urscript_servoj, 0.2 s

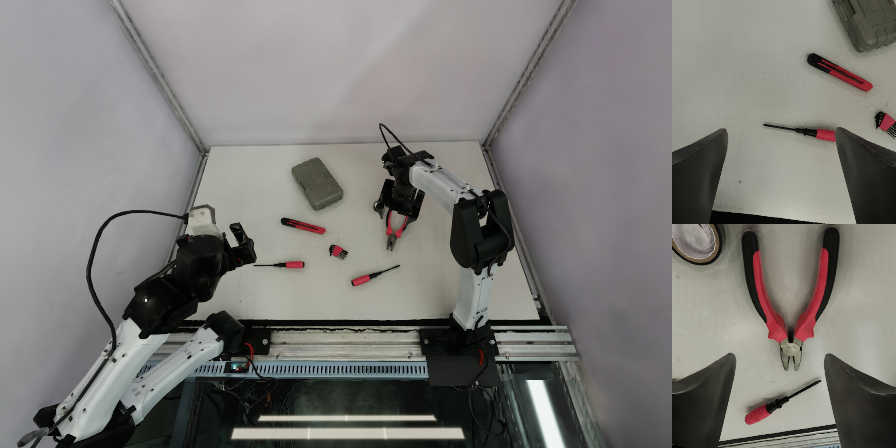R joints 21 115 92 -61 6 41, 358 -162 73, 16 -6 -99, -34 -94 0, 73. L joints -34 31 47 -52 -35 -29, 189 273 229, 88 8 -47, 16 -98 14, 88. Camera -120 2 851, 51 2 -86, 0 -100 -3
servoj([0.3672, 2.0093, 1.6093, -1.0661, 0.1041, 0.7112]) # right
rq_move(44) # right
servoj([-0.5974, 0.5370, 0.8242, -0.9084, -0.6090, -0.5132]) # left
rq_move(0) # left

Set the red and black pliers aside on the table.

servoj([0.3650, 1.9999, 1.6040, -1.0814, 0.1010, 0.7099]) # right
rq_move(46) # right
